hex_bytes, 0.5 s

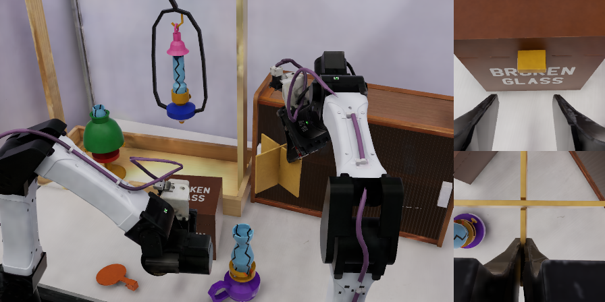R 127 591 874, -40 71 58, 82 0 57, 4. L -108 763 827, 10 31 95, 99 3 -11, 44. Camera 884, 0 55 83, 100 0 0

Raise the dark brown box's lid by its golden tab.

800800800800800800FFF80F8057FA7FF80E7EA7AB
